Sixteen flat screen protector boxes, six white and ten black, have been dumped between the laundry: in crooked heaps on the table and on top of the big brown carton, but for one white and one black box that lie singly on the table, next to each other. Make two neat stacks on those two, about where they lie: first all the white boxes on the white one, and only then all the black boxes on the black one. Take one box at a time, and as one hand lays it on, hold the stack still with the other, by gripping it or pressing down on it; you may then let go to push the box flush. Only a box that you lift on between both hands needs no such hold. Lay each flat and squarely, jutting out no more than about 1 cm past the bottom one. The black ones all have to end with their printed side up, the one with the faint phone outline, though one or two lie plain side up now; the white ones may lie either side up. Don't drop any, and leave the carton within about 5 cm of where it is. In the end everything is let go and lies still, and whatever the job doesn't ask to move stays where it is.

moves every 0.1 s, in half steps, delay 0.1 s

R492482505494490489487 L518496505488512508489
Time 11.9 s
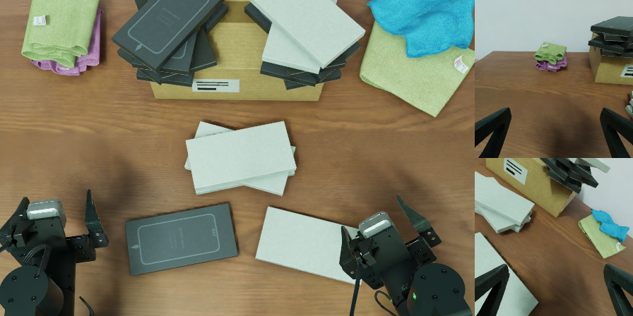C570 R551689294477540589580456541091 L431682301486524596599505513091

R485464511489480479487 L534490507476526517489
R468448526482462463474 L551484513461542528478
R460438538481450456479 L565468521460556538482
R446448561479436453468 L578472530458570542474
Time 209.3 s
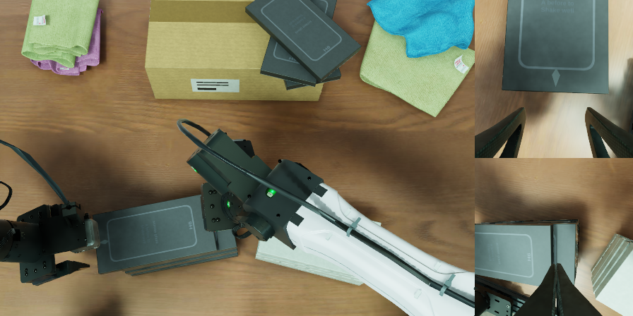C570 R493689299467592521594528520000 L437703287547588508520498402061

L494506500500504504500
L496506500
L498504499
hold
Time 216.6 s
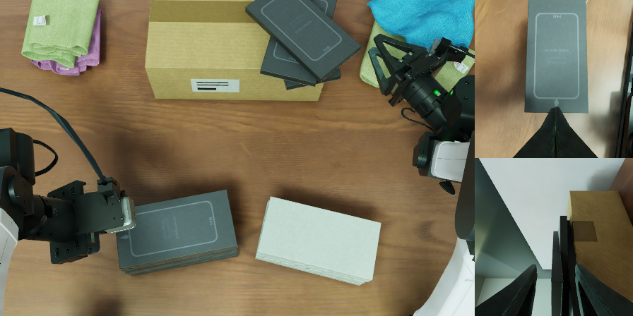C570 R560686368443497582501600504036 L454687291550586508518499402000

L501502498
hold
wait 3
R475500497501494498500
R452500496501488498500
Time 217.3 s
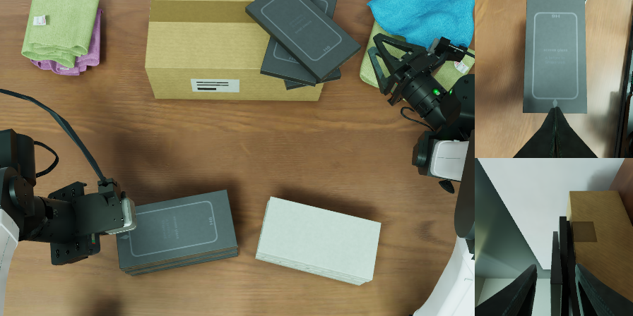C570 R560686369442497582501600504036 L454687291550586508518499402000

R440500494503486499500
R442498495503486499500
R459498495503490499500
R468496494503492499500
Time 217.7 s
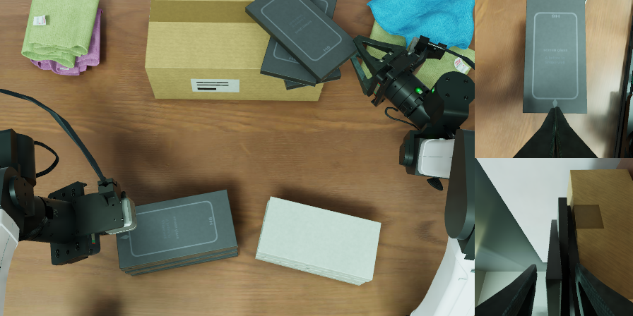C570 R551687368437498578500600503036 L454687291550586508518499402000

R482496495
R493496497
R499496497503498499463
R499496497503500499463
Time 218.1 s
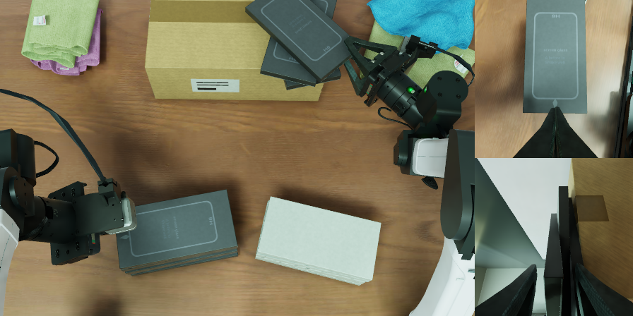C570 R548687368435498576500600503025 L454687291550586508518499402000

R499496497503498499487
R499498497503500499488
R499482497504500500488
R499466497507500498488
R500454496506500500490
R500442496508498501490
R491426486508494501490
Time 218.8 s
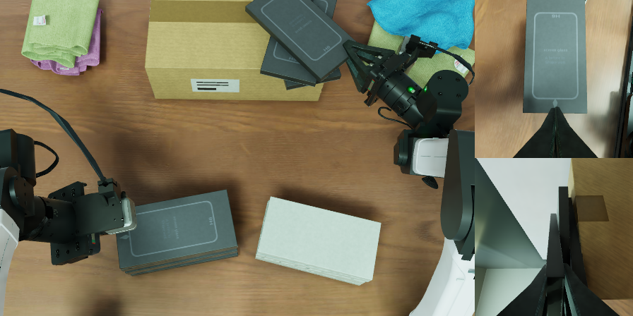C570 R548686368435498576500600502012 L454687291550586508518499402000

R482420474506490500490
R454424441502476488490 L501526498
R427440407496462477490 L501550498
R400438382502446467490 L502556494
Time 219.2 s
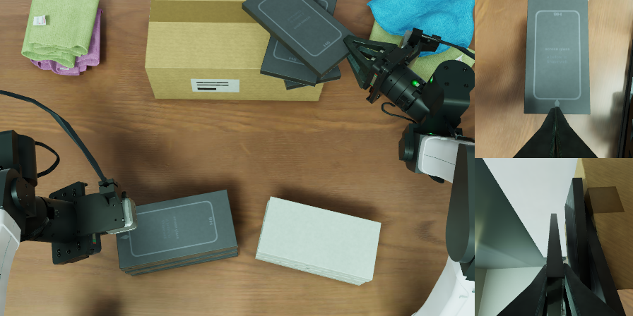C570 R545680365432504573501600496012 L454690291550586509518500402000

R390426374515436461490 L502546494
R389432365521432461490 L501532496
R392434364527430463490 L500524496
R396438365530428467490 L499518497
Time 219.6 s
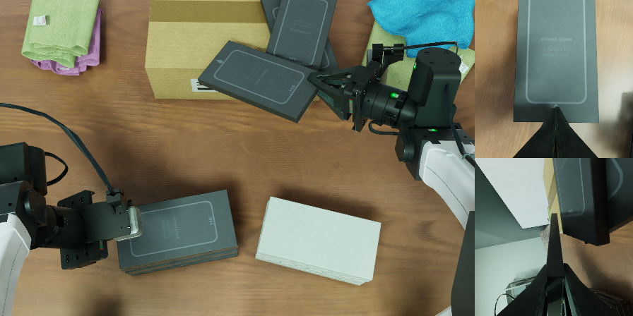C570 R528678344416527547520596482012 L455697291550586509518500402000

R401440367530428471490 L498518499
R404448371529426475490 L500516500
R408454372526424478490 L501516498
R417460388528432483490 L499514497
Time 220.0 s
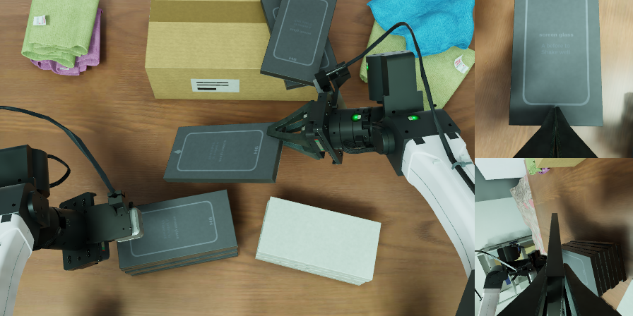C570 R512675320411544511542590486012 L455699291550586509518500402000

R427470407528440489490 L499512497
R445490442523462496490 L499510497
R458504469519478501490 L499510497
R478506489512490502490 L499510497
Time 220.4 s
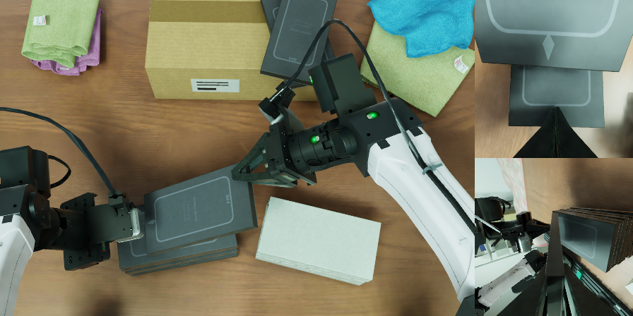C570 R499672306414550489549587508012 L455699291550586510518501402000

R492506488 L499508497
R500506489 L499508497
R500506489 L499508497
R500504489 L499508497
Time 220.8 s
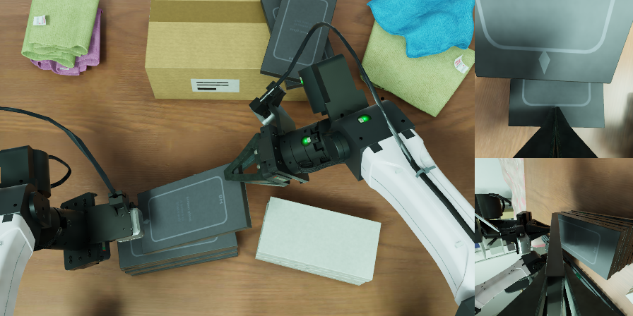C570 R498672306415551489550586512012 L455700291550586509518500402000

R501504487 L499508497
R500502489 L497506497
R499498491 L497506497
R498494495 L497506497
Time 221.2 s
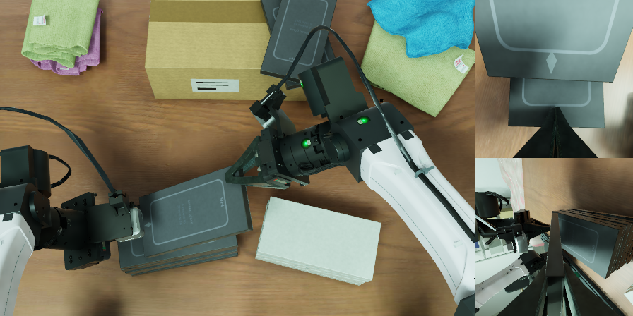C570 R498673305415551489550586512012 L455700291550586509518500402000

R498494495 L497506497
R498494495 L497506497
R499494497 L497506497
R500494500 L497506497
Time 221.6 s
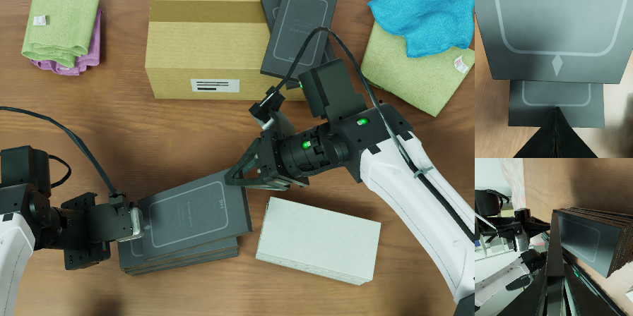C570 R498673304414550488549586512012 L455700291550586509518500402000

R500494500 L497506497
R500496500 L497506497
R500496500 L497506497
R500496500 L497506497
L497506497
L497506497
L497506497
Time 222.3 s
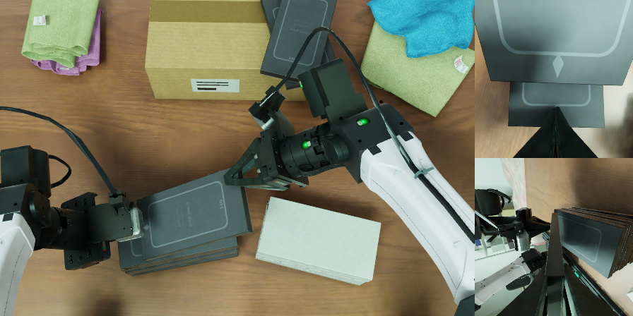C570 R497673304414550488548587512012 L455700291550586509518500402000

L497506497
L497506497
L497506497
R489506502 L497506497
R480512503498498499490 L497506497
R481518499494498498490 L497506497
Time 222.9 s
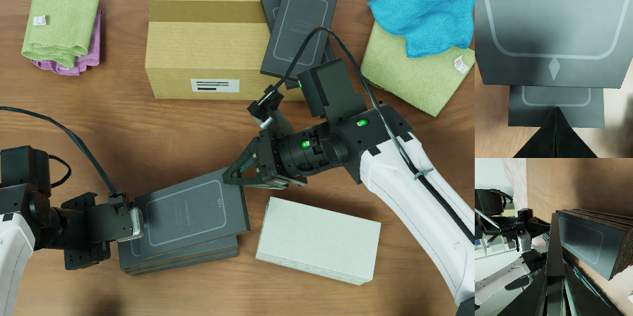C570 R496672305414549488547587515012 L455700291550586509518500402000

R489526502491500495490 L497506497
R492532505492502493490 L497506497
R491536507490502492490 L497506497
R491538507490502492490 L497506497
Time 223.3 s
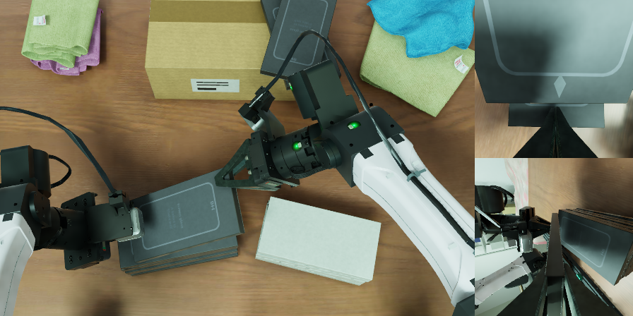C570 R494672304414549486546587516012 L455700291550586509518500402000

R493542508491502490490 L497506497
R497538507493502491514 L497506497
R500534506493500491509 L497506497
R513538511492502493519 L497506497
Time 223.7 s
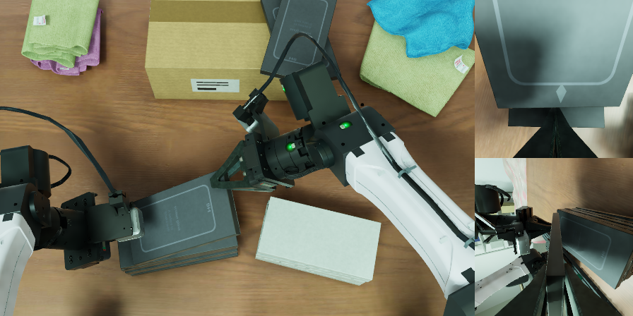C570 R492674304414549485547587515018 L455700291550586509518500402000

R521544517494502493511 L497506497
R524558520498502495521 L497506497
R526572523501502498516 L497506497
R526584521499502497508 L497506497
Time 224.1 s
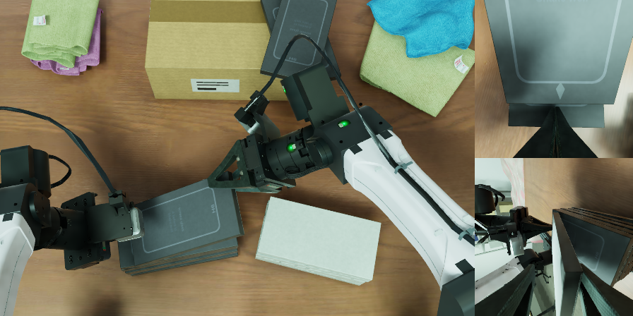C570 R494678305414550485547587516044 L455700291550586509518500402000

R527588515 L497506497
R524586509495502496500 L497506497
R521582508495504496500 L497506497
R521576502491504495508 L497506497
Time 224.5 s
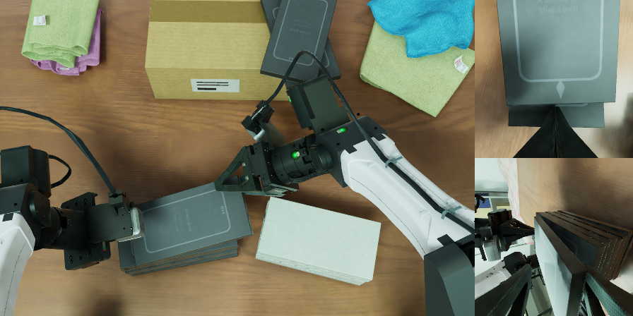C570 R496689306414550486547587517047 L455700291550586509518500402000

R520572497486504492508 L497506497
R517554500488502493500 L497506497
R512536502491502495500 L497506497
R512514513499502497500 L497506497
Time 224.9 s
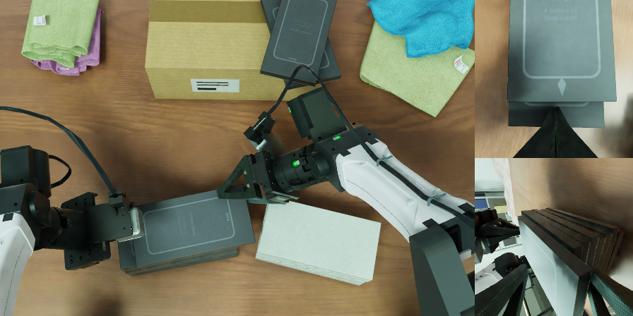C570 R497696305415550484549586513055 L455700291550586509518500402000

R514500518 L497506497
R523496519 L497506497
R530490522 L497506497
R538488523 L493498502500500500500
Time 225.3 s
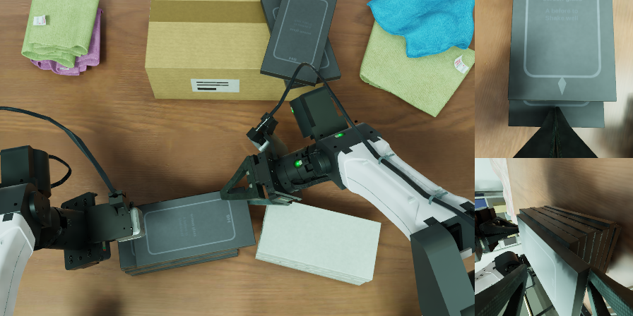C570 R499696305416551483550586511055 L455700291550586509518500402000

R543486523 L491488507502500501500
R547488522506500500500 L492468505
R548492525506500500500 L493448506506500502500
R546500520527480496500 L491430512508500501500
